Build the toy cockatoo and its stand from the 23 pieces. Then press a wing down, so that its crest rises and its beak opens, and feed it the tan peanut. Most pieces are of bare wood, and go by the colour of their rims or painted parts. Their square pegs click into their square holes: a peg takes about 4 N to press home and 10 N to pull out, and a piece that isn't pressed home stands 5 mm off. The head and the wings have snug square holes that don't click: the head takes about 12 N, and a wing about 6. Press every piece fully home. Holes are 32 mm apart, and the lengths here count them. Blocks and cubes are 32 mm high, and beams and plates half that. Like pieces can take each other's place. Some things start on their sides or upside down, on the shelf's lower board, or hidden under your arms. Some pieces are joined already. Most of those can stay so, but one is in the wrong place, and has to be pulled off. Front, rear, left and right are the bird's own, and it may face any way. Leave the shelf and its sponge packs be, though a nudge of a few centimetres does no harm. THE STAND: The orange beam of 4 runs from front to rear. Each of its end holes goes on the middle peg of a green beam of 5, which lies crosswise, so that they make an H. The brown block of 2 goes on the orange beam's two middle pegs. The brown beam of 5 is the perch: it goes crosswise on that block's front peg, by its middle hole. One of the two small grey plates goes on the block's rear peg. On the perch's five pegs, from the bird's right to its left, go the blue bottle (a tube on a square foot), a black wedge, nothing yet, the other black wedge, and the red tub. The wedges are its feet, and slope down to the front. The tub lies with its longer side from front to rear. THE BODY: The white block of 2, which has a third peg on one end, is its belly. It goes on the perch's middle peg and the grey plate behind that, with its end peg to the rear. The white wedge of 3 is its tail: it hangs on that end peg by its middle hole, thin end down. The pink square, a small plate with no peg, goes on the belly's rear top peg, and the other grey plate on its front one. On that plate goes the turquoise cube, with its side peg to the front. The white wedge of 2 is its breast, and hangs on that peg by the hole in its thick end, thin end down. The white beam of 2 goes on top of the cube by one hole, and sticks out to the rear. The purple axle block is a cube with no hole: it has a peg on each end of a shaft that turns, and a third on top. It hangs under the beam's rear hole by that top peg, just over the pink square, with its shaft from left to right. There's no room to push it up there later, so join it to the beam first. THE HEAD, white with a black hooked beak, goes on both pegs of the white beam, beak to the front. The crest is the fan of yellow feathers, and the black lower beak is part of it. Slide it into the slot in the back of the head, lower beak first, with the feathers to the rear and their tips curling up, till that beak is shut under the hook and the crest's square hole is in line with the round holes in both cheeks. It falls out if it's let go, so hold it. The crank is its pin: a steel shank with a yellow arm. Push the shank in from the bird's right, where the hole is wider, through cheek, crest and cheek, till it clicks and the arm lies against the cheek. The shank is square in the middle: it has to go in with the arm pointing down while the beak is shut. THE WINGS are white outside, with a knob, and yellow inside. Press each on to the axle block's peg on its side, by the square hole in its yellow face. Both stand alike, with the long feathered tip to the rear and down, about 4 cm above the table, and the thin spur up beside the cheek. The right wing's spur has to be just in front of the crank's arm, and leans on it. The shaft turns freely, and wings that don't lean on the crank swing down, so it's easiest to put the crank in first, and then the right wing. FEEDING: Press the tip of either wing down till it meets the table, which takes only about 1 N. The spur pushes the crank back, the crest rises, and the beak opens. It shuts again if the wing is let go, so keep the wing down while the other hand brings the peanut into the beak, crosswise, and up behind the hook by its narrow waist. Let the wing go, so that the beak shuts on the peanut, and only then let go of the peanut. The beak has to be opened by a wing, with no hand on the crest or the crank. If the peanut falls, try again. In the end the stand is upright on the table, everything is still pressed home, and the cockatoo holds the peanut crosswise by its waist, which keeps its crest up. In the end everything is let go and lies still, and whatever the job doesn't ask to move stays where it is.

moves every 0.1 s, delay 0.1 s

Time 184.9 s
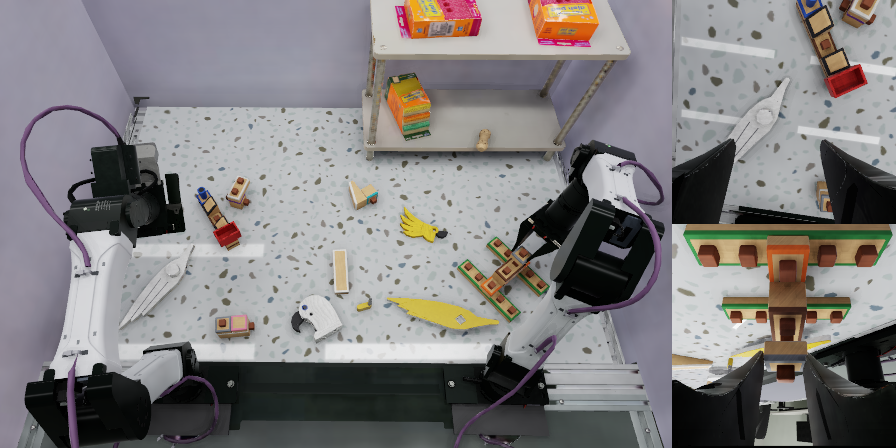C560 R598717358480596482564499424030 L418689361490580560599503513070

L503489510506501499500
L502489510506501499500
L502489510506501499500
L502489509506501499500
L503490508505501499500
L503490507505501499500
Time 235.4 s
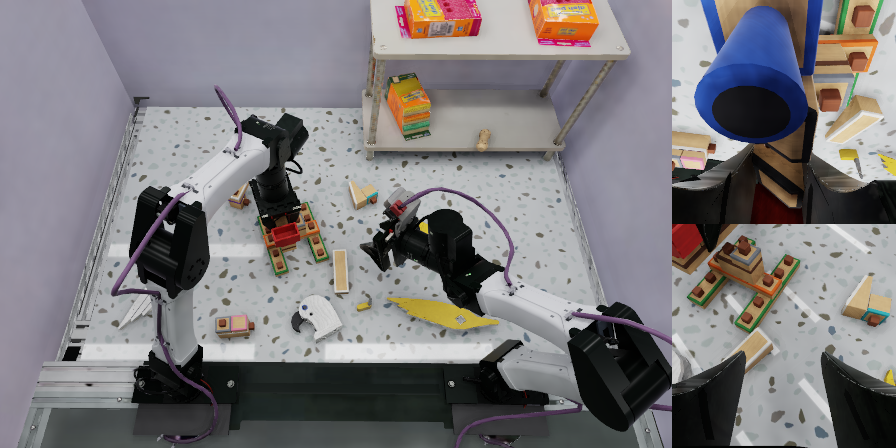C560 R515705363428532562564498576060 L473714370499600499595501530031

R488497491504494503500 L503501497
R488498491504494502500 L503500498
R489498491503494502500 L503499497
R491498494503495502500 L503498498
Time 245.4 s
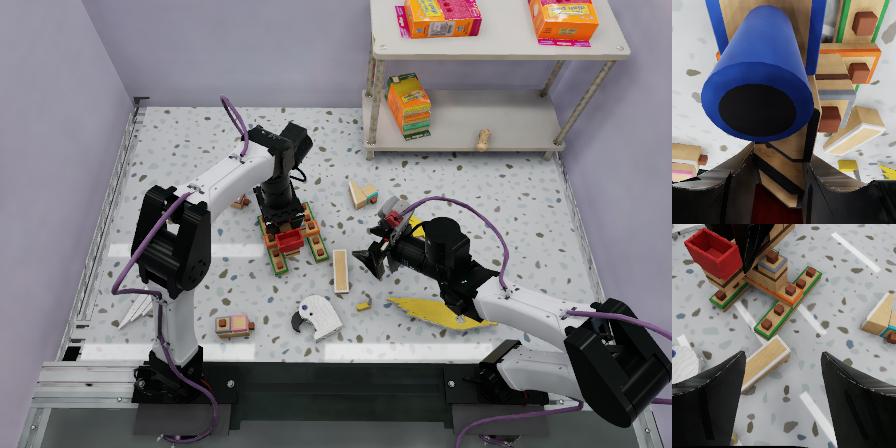C560 R511704360422526557558497581060 L474719369499600500595501530031

L500505499
L500505499
L500505499
L500505499
L500505499
L500505499
L500505499
L500505499
L500500499
L500495499
L501493499
L501491499
L501492500
L501492500
L501493501
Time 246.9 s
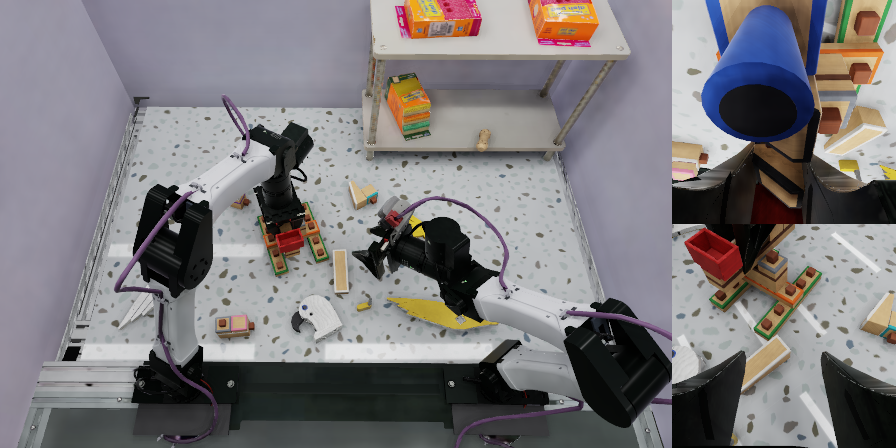C560 R511704360422526557558497581060 L474719369498600499595502530031

L501493502
L501494502
L501495502
L501494502
L501494501
L501494500
L501494500
L500494500
L500494500
L500494500
L500494500
L500494500
L500494500
L500494500
L501494500
L501494501
L501494501
L501494501
L501494501
L501494501
L501494501
L501494501
L501495501
L501495501
L501495501
L501495501
L501495501
L501495501
L501495501
L501495501
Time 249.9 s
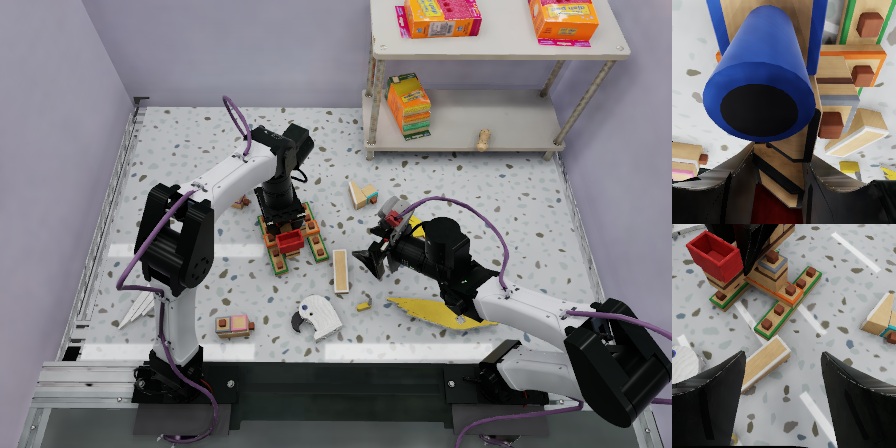C560 R511704360422526557558497581060 L474720369498600499595502530031

L501497501
hold
hold
hold
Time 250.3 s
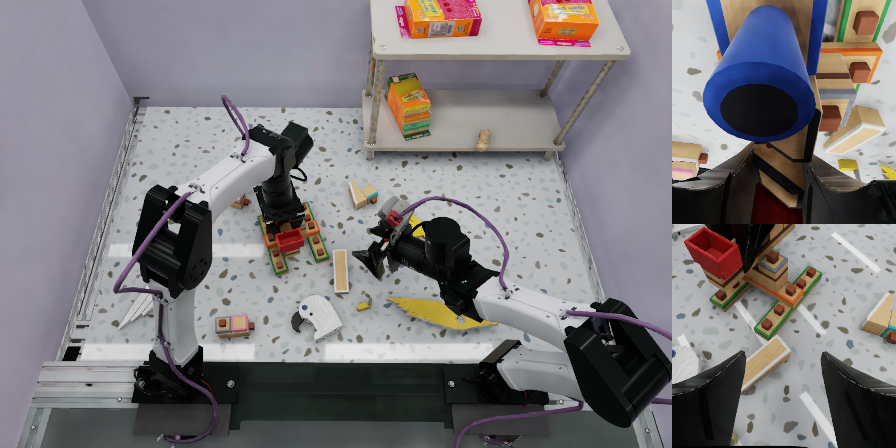C560 R511704360422526557558497581060 L474719369499600500595501531031

L501501501499500500490
L500503500
L500504500498500501490
L500506500
L500507500497500501490
L500507500497500501490
L500507500497500501490
L500507500497500501490
L500507500497500501490
L500508499497500501490
L500508499497500502490
L499507499
L499505499
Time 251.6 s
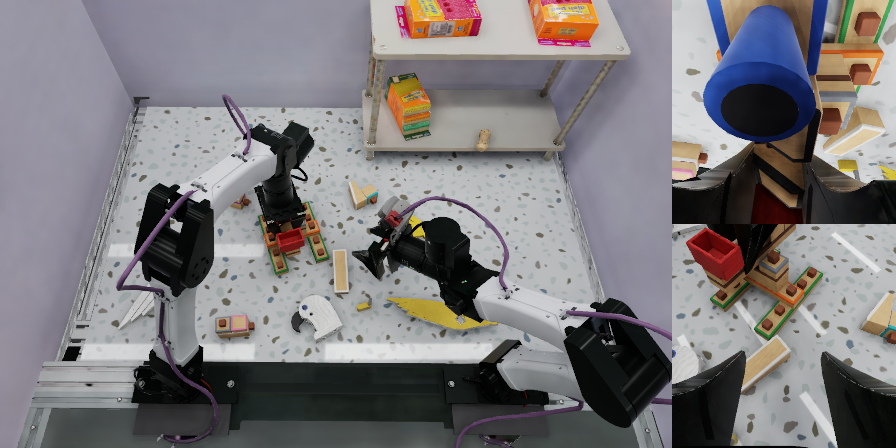C560 R511704360422526557558497581060 L475719370498600499595502531031

L499505499
L500504499
L499504499
L499504499
L499504499
L499504499
L499504499
L499504499
L499504499
L500502499
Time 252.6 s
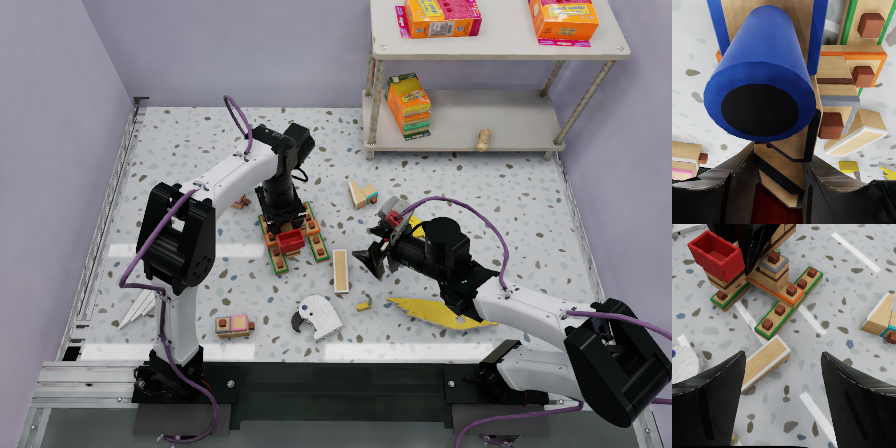C560 R511704360422526557558497581060 L475720370498600498595503530031

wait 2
L499508498501500500490
L498516496502499499490
L496520494500499501490
L495522491497500504490
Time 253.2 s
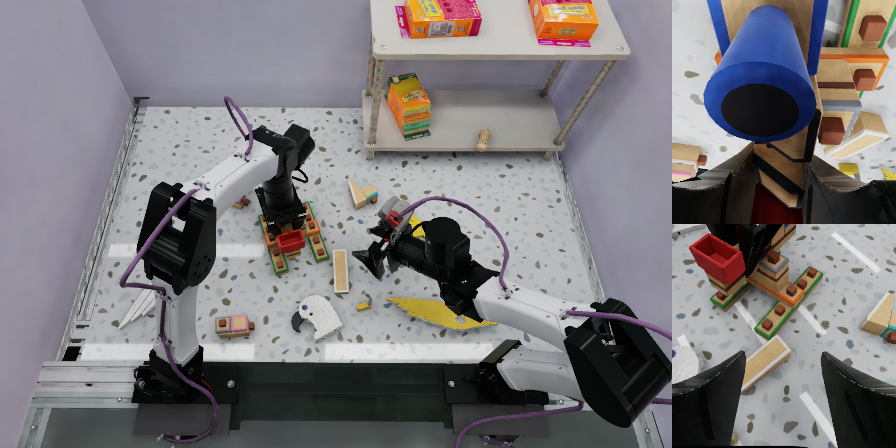C560 R511704360422526557558497581060 L475721369498600498595503531031

L495519492494500504490
L494520491492500503490
L493520490493500502490
L493521490495500500490
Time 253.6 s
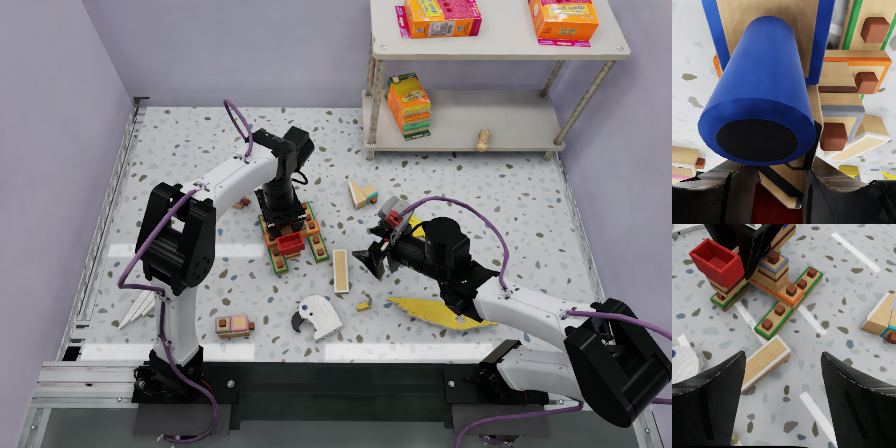C560 R511704360422526557558497581060 L475722369498600498595502531031

L493522489496500501490
L493522487497500504490
L496510494500500502490
L500497500502500500490
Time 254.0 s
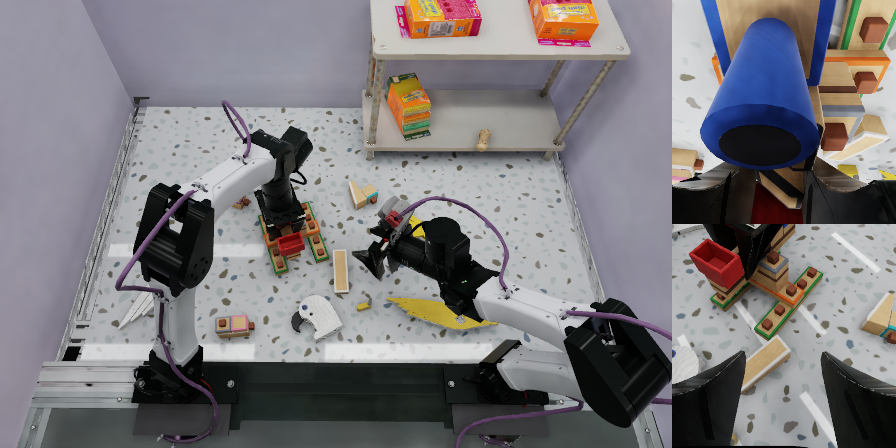C560 R511704360422526557558497581060 L475722369500600499595501531031

L499496500
L499496500
L500496501
L500496502
L500496502
L500497502
L500497502
L500497502
L500497502
L500497502
L500497502
L500497502
L500497502
L500497501
L500497501
L499497500
L499497500
L499497500
L499497500
L499497500
L499497500
L499497500
L499497500
L499497500
L499497500
L499498500
L499498500
hold
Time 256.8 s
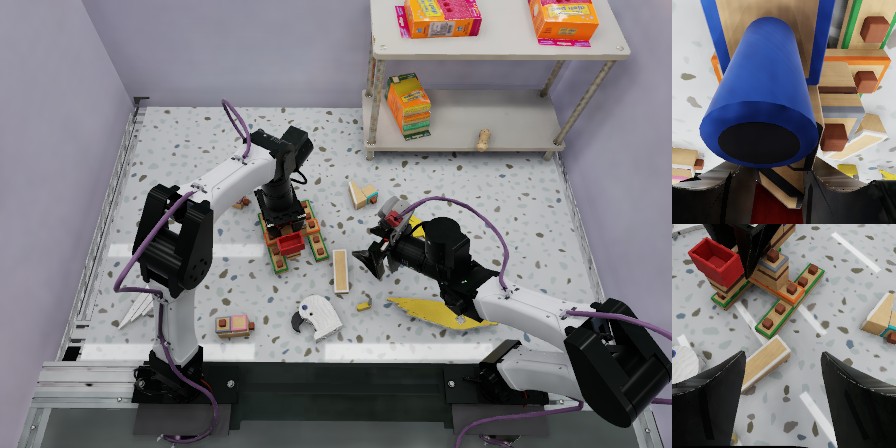C560 R511704360422526557558497581060 L475721369499600500595501531031

hold
hold
L500500499499500499514
L500500499499500499514
L500500499499500499513
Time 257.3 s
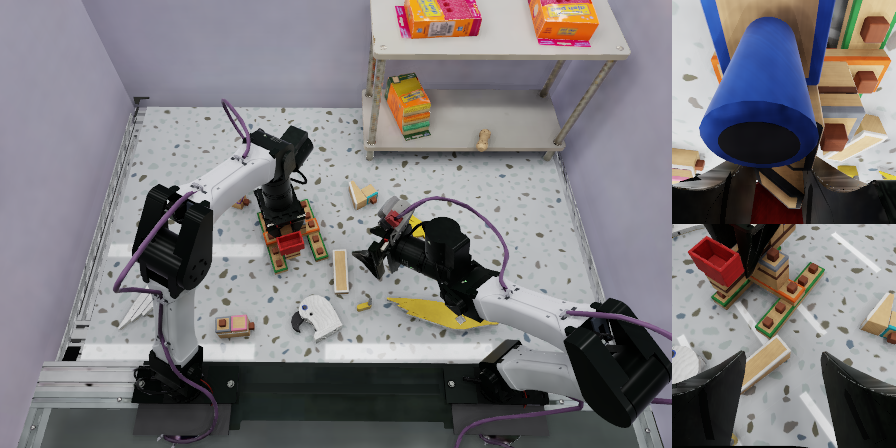C560 R511704360422526557558497581060 L474721370499600501595501531037

hold
L500502498
L500503498
L500503498
R496504503493503498500 L500503499
R492508505486505497500 L501503500499500500500
R488510507480508495500 L500494500
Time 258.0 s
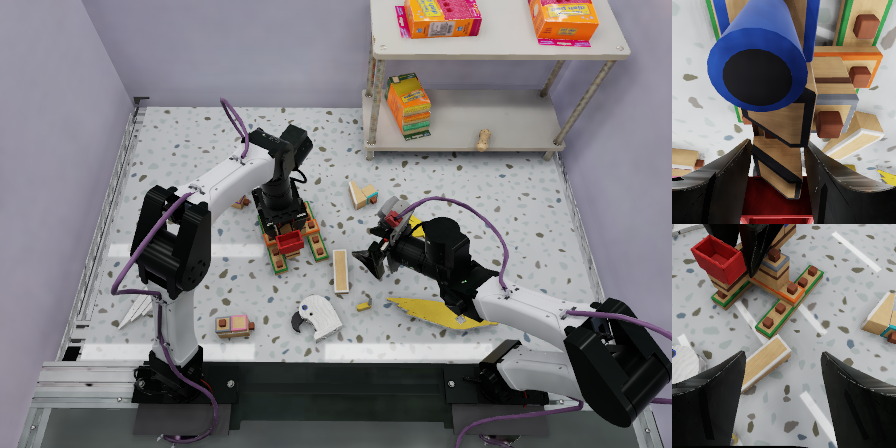C560 R511705359422528556558498582060 L475720370499600502595500531044

R487510509476511495500 L500485500
R490511507475514494500 L501476500
R493515505473515492500 L501469499
R495517503473516491500 L499467497
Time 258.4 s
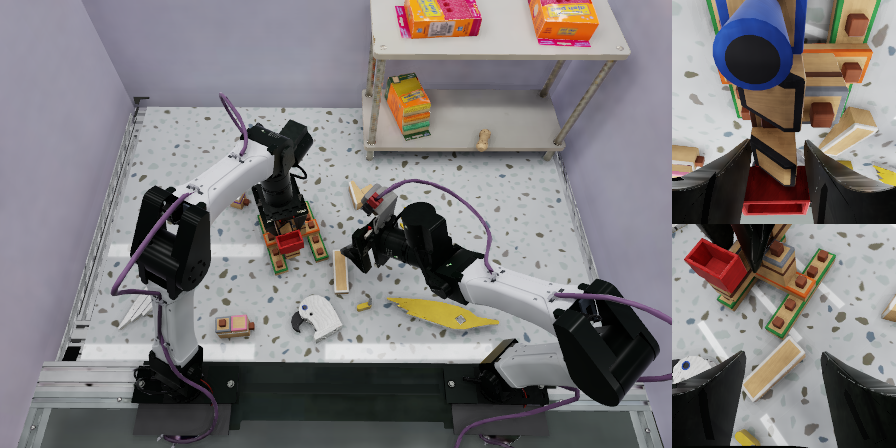C560 R505707362427542554563511577060 L475717371500600503595499531044

R496517501473517490500 L498467494497500501500
R498517499474518489500 L497462493497500502500
R500516497475519488500 L497459492496500502500
R502515496477520487500 L491459483496507500500
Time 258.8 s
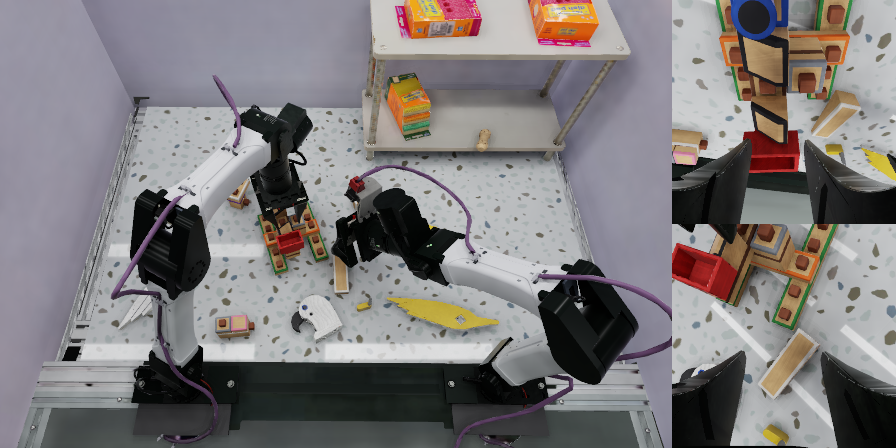C560 R501711363437559550572522565060 L476706372501600505595497531044

R503514495478520485500 L485463474495515499500
R506511495484516488500 L484479474493514500500
R508510495484517487500 L482483472495519497500
R510510493484518486500 L483488472496523494500
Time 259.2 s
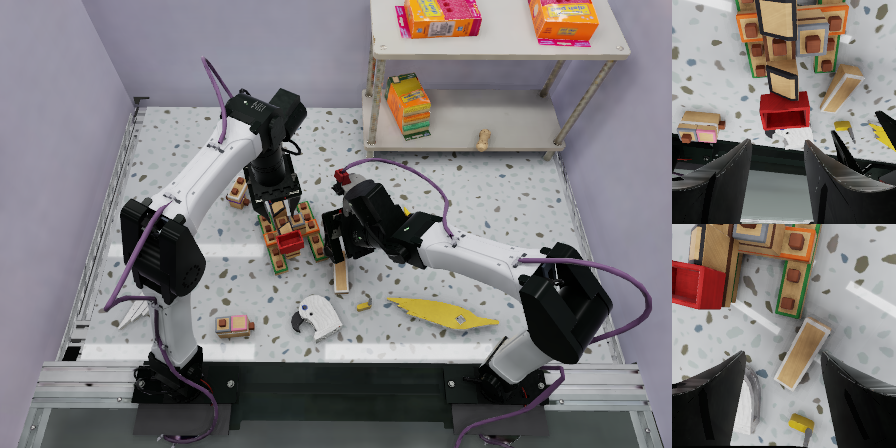C560 R499714362450574545583525551060 L473695368501600505597497523044

R507508493484520484500 L481493468497527493500
R507508491485521482500 L479496467497530492500
R511508488485522480500 L481500469498531491500
R515508488486523478500 L483503472499532490500
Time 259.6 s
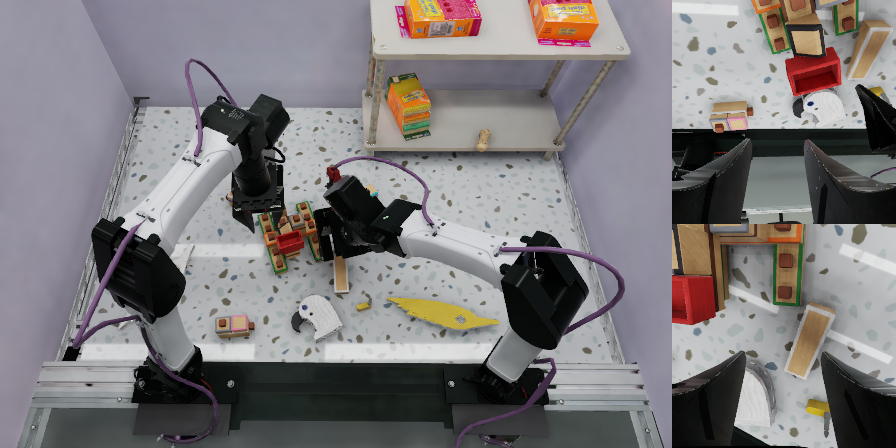C560 R497716361465584540591521535060 L466691358507600504600493502044

R518507489489521478500 L485507474501532490500
R521507490491519479500 L486509476502532490500
R522508491494516481500 L488510477503532489500
R521509494496514483500 L489511478504532489500
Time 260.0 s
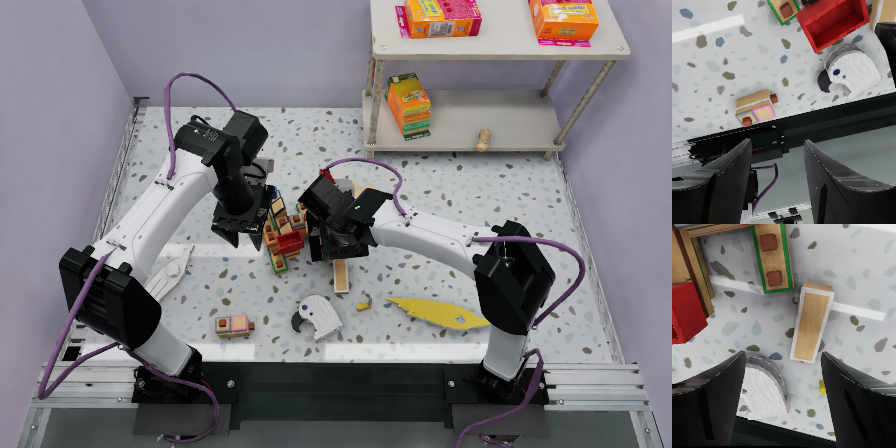C560 R496718358484592535598510519060 L459691349514599503596488475044

R519511498498511487500 L490513479504532489500
R516512501499508489500 L491514480504532489500
R514510502500506492500 L493516481505532489500
R512508503501505493500 L494518481506532489500
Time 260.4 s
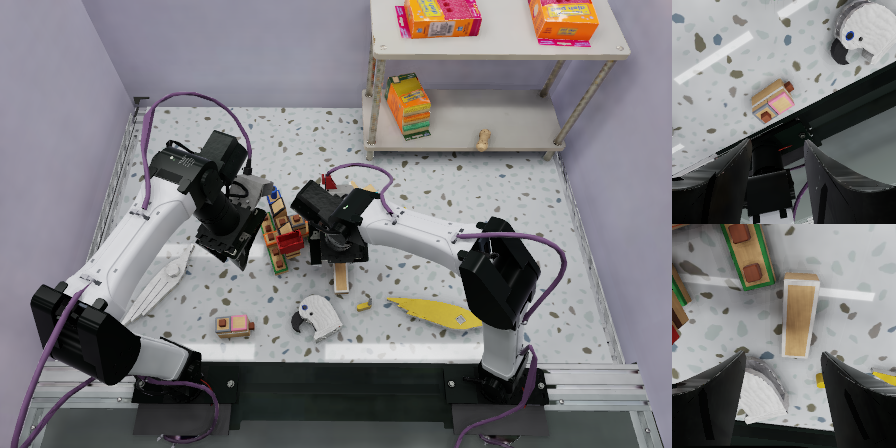C560 R498722357494594532599502512060 L453693341521598504585483449044

R512505503501504494500 L495520481507532489500
R511504503501504494500 L496519482507531488500
R511504503501503494500 L498520484508531488500
R511504503501503494500 L500522485508531489500
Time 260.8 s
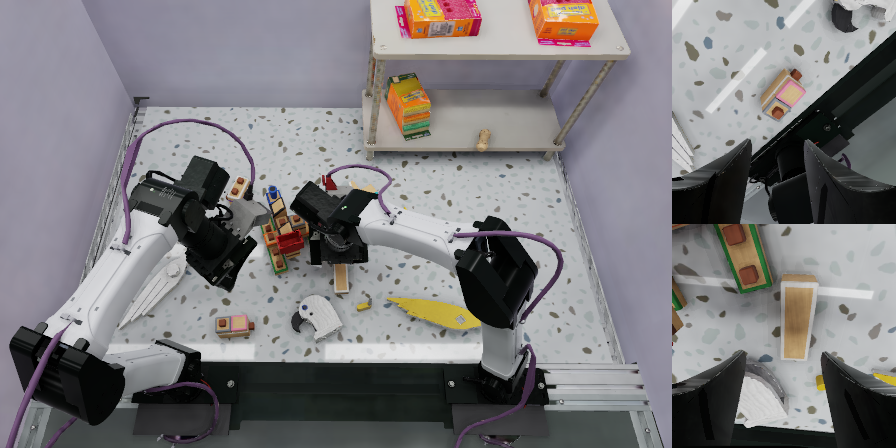C560 R499723357495595532599501510060 L449698333529596505567484428044

R511503503501503495500 L502524486509531489500
R511502503501503495500 L503524486509531489500
R511502503501503495500 L504525488510530489500
R511502503501503495500 L505526488511531489500
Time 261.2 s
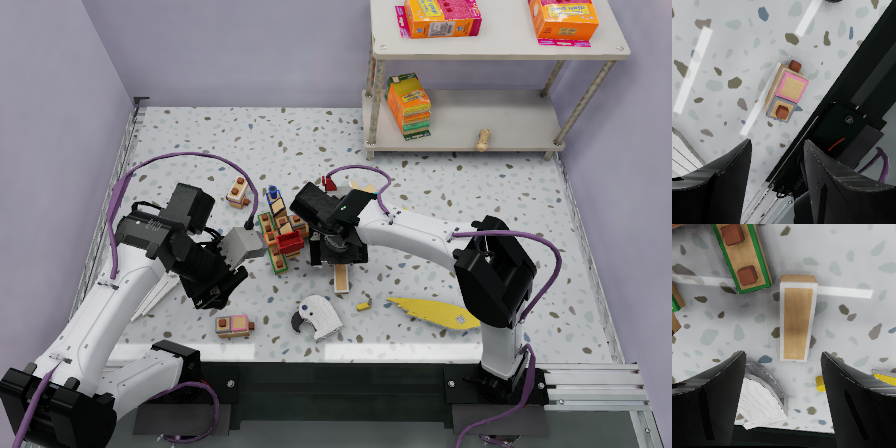C560 R499723357496595532599501510060 L445704327536593507546489412044

R511502503501503495500 L507526490510528489500
R511502503501503495500 L509525492509526490500
R510502502501503495500 L512524495507522491500
R509502501500502496500 L514522497505518491500
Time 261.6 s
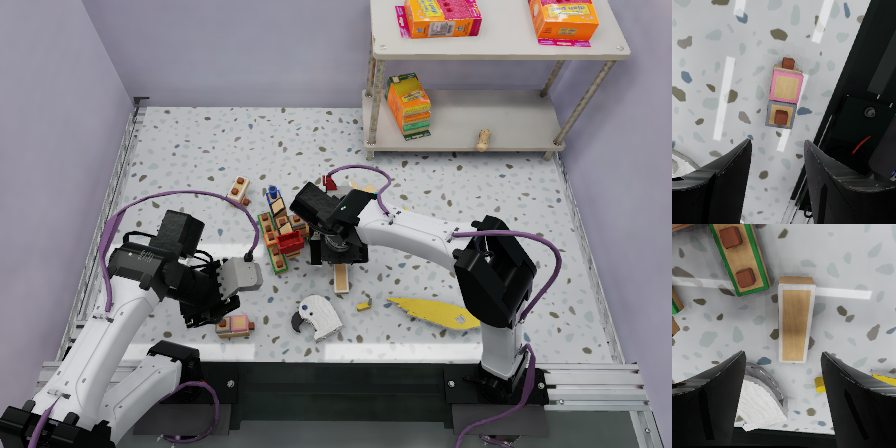C560 R499723358497594533600500509060 L444711323542590508524498403044

R508501500500501497500 L514519499503514492500
R506500500 L514516500501511493500
R505500499 L514513501500508493500
R505500499 L514513500498506494500
